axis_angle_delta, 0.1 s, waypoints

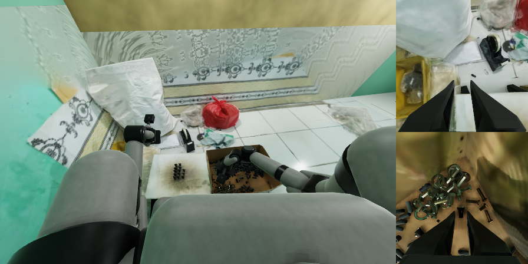R 365 -83 23, -31 15 -94, 45 90 -1, 22. L 515 285 218, 62 2 -79, 2 -100 -1, 30. Base. Camera 65 59 732, 69 -1 -72, -1 -100 0

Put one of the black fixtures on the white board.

right position: 0.0 0.0 -0.1; rotation: 0.66 0.73 -0.17 0.4; gripper: 2.4
left position: 0.0 0.1 0.0; rotation: 0.84 -0.53 0.00 0.4; gripper: 2.9
base: 0.0 0.0 0.0
